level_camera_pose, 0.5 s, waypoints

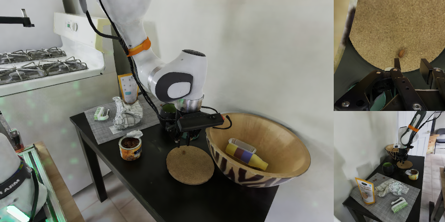R 82 444 480, 0 100 1, -96 1 -28, 35. Camera 503, 2 53 85, 100 -4 0
R521611370500600501404501472035

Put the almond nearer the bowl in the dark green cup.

R523612370500600500406500467035
